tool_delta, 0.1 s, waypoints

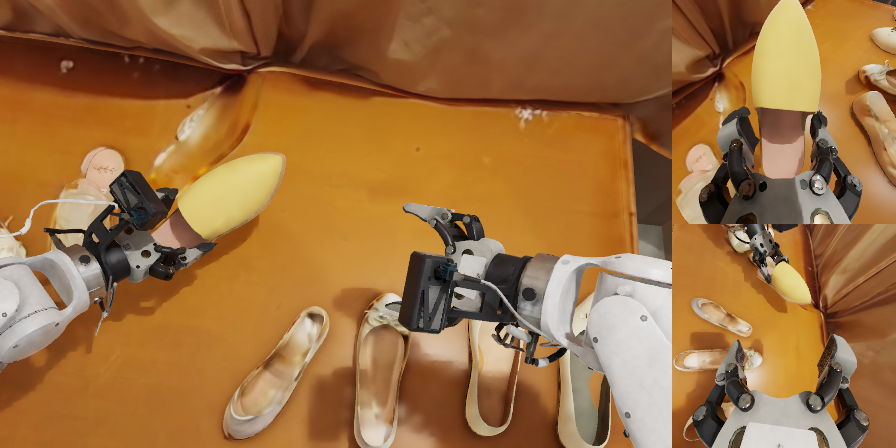R 68 627 221, -80 45 40, 19 -44 88, 107. L -201 771 318, 67 43 61, 63 10 -77, 76. Camera 911, 0 92 38, 100 0 0

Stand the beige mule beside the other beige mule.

R500500496501500500502 L489493493509493485459
